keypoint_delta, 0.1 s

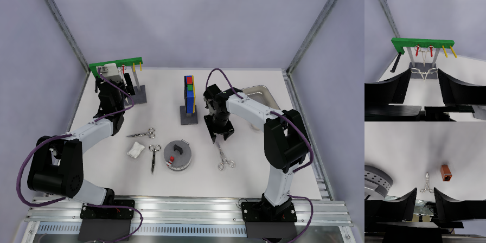R 152 791 393, -3 100 2, 96 3 27, 48. L -273 640 581, -20 10 97, 98 -2 20, 73. Camera 854, -1 85 52, 100 1 0

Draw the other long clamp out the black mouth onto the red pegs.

R503506497505503492513499495 L493497527464493491545487510
